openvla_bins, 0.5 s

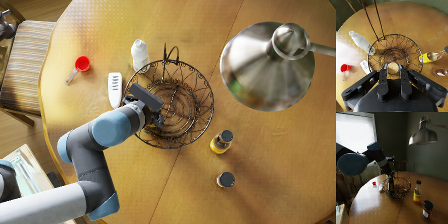R -48 -12 1096, 28 -18 94, 81 58 -13, 30. Camera 1282, 0 -24 -97

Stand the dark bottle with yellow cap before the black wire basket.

130 128 126 128 128 128 1
